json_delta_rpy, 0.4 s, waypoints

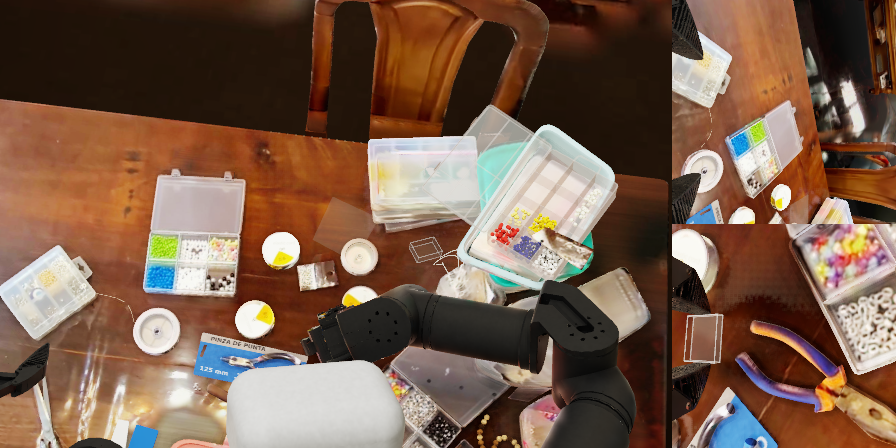R 356 16 22, 24 14 -96, -52 86 0, 41. L 265 449 221, 75 -30 -59, -36 -93 2, 92. Camera -29 -44 1565, 35 4 -93, 12 -99 0

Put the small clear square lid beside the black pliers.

{"right": {"position": {"x": -1.4, "y": -0.6, "z": -7.4}, "rotation": {"roll": 0.1, "pitch": 0.2, "yaw": 0.0}, "grip": 0.58}}
